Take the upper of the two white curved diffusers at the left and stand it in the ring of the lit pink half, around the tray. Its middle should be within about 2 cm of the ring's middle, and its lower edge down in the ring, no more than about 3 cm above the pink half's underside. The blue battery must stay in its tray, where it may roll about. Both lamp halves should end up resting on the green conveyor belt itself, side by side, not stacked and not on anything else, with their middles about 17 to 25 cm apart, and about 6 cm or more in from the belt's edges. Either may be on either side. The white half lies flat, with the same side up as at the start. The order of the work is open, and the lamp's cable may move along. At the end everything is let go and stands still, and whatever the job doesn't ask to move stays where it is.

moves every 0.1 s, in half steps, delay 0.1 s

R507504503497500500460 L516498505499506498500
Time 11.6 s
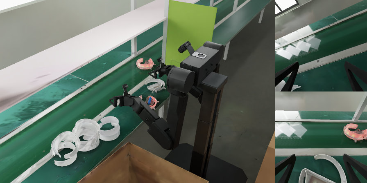C534 R529769716424535555558498581099e630783657 L464770623425534557566533567099e543779535

R511512502495498496460 L534496513496510495500
R523518508489498495460 L564492523493522490500
R532522514488498494478 L587492531491534487500
R543528518486500491494 L596490530488542487500
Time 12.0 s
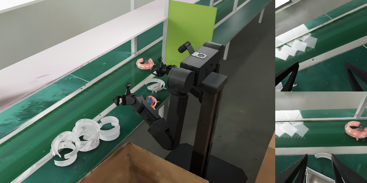C534 R531770717424537553558502582046e631782658 L472770626433541563575531559099e542779534

R548536515479498488500 L600492529485546483500
R553540518475498486500 L597500528483548483500
R556540523475498486500 L592504532484550485500
R556540523472498486500 L583508533485550486500
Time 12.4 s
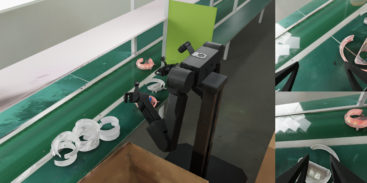C534 R538774720425549544556513582043e637781661 L492772631464557574593523528099e537776529

R560550521470498482500 L582516532484548485500
R556548523475500486500 L583534529483548483500
R555546522478500486500 L583548529481548481500
R549544516479500485500 L571558523481540484500
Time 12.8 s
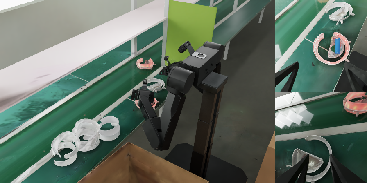C534 R547780724428561532556524579043e642778666 L511775637498567574599512491099e527773530

R543540515483500487500 L564558523484536485500
R535534511487498492500 L552548517488526487500
R533532508490500493500 L533540515493516493500
R525526504494500492500 L517520510498508497500
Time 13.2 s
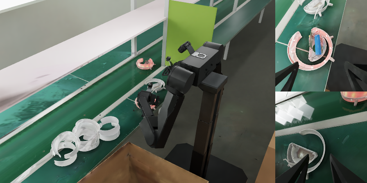C534 R553784727430567526556529577043e645776668 L523786639520573565595502469099e522773534

R513520498496500495500 L510506510
R509516496 L504498509
R509516496 L504498509
R509516496 L502498506
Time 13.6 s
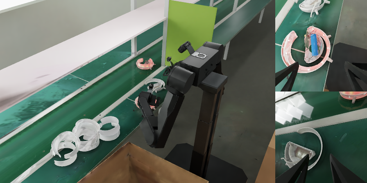C534 R554785728431568525557529577043e647776668 L524787640522573564594500467099e522773535

R509516496
R508512497
R503506498
hold
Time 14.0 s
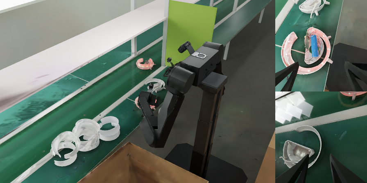C534 R555787727432569525557530577043e647776668 L524787640522573564594500467099e522773536

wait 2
R492514503 L499510513
R485526506 L499522526
R471542511 L499538540
R458546513 L502548548
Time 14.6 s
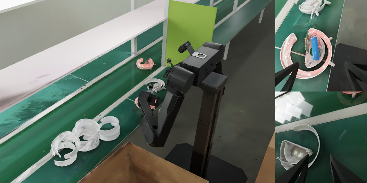C534 R555791728432569525558529576043e647776668 L524790644522573565594501467099e522774538

R452540512 L506550543
R449528515 L509544536
R453522507 L509536526
R459518505 L508530521
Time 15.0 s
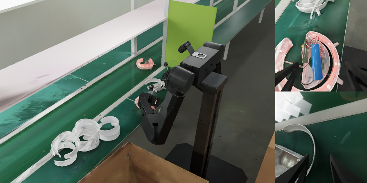C534 R550799731433570525558528576043e643776670 L525798652522573565594501467099e524776545

R465508503 L505520514
R468500503 L503514508
R474496502 L500508503
R479496498 L498504501
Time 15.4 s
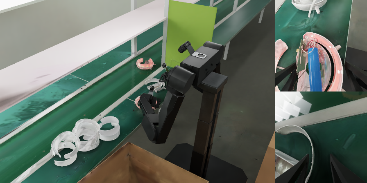C534 R548802732433570525558529576043e641777671 L527802655523573564594500467099e525777548

R479496495500500503460 L498500501500498500460
R480496497500500503460 L498500501500498500460
R480494497501500502472 L498500501500498500460
R482494499501500502492 L500500500500500500460
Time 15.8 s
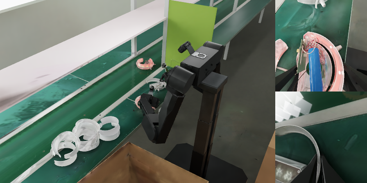C534 R547802732433570525558529576007e640777671 L527802655523573565594500467080e525777548

R485496496500500503495 L500500500500500500460
R486496495500500503495 L498500501500498500460
R486498495500500503495
R486498495
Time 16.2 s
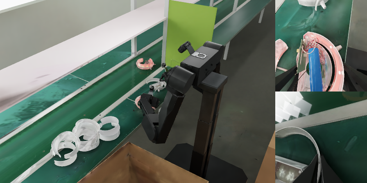C534 R546802732433570525558528576005e640777672 L527802655523573565594500467080e525777548

R486498495
R486498495
R488498494
R489500495
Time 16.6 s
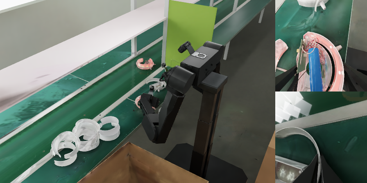C534 R546802732433570525558529576005e639777671 L527802655523573565594500467080e525777548

R493500497
hold
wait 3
R500484503 L496484495
R497470507 L493466493
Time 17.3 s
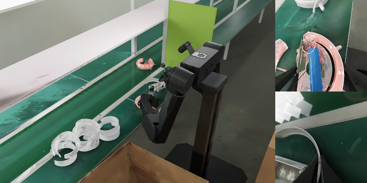C534 R545802732432570524558529576005e638777671 L527802655522573564594500467080e525777548

R484442512 L469442495
R471418518 L447418502
R428406523507498507496 L394424520506486508490
R398416522507500507496 L364444534505472506490
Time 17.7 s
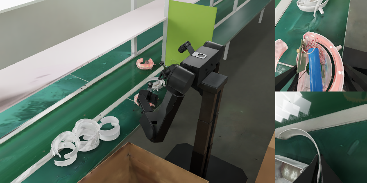C534 R542796733435573523560530575005e633777674 L522793655523574563595498468080e521776550

R373446513506500508496 L356476543501460502490
R369482504 L358498549499454498490
R380506501497502500496 L365502556500452500490
R383506506 L367496559502450499490
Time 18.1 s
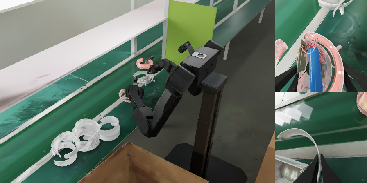C534 R518787736433569527559528575005e613776681 L494788663502574567600501496080e514773558

R387498508498502501496 L368494554503452498490
R394498508 L373498550503456498490
R406504507 L384502545500460497490
R413510506497502500496 L392502541499464498490
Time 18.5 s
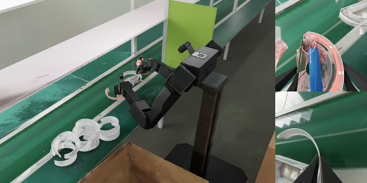C534 R496787737433569527560529574005e594771684 L469788673480573565596501529080e510770572

R426518507 L405506539499472498490
R432524505 L410512536500476497490
R448536503 L423526526499484498490
R461544504 L437540519498492497490
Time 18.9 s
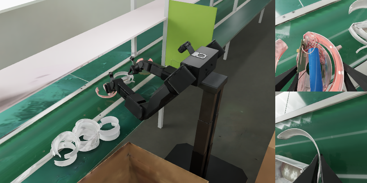C534 R481791738433569528561530573005e582764687 L451789681467572561589501546080e505763583

R480546502 L457550509
R491544501 L474554504
R495534504 L488546504
R495524504 L496536505
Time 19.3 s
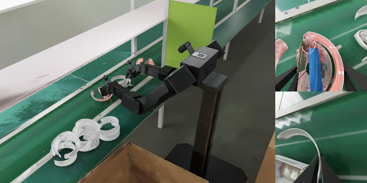C534 R477800739434570528562529573005e577761688 L443799683466573560587500549080e501758588

R494510505 L496520505
R495508504 L496510508
R500508500 L496500508
R502506499 L499500506
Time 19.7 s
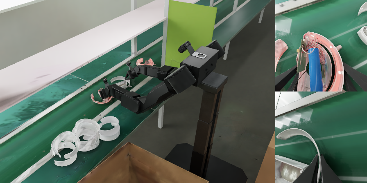C534 R476802739434569528561529573005e575759689 L442803683466573559587500550080e500757589

R503506498 L501498504
R503506498 L501498504
R503506498 L502498503
R503506498 L502498503
R503506498 L501498504
R503506498 L501498504
hold
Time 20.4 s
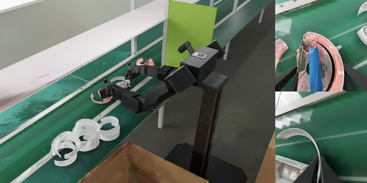C534 R476802739434569528561529573005e575759689 L442803683466573559587500549080e500757590

hold
hold
R500498500500502500525 L501498502500500500514
R500498500500502500525 L501498502500500500514
